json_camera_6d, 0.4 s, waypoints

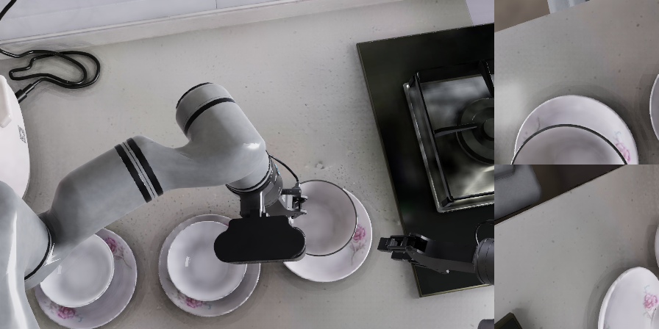R 207 120 858, -62 1 79, -70 -45 -55, 26. L 50 72 868, 25 32 91, -97 2 25, 3. Camera 938, 0 -31 -95
{"right": {"position": [0.207, 0.120, 0.858], "rotation": [-0.351, 0.891, -0.290, -0.704, -0.455, -0.546], "gripper": 0.026}, "left": {"position": [0.050, 0.072, 0.868], "rotation": [-0.067, 0.947, -0.314, -0.967, 0.016, 0.255], "gripper": 0.003}}

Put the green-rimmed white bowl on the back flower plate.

{"right": {"position": [0.207, 0.120, 0.858], "rotation": [-0.350, 0.891, -0.290, -0.704, -0.455, -0.546], "gripper": 0.026}, "left": {"position": [0.062, 0.088, 0.901], "rotation": [-0.095, 0.945, -0.314, -0.965, -0.010, 0.260], "gripper": 0.000}}
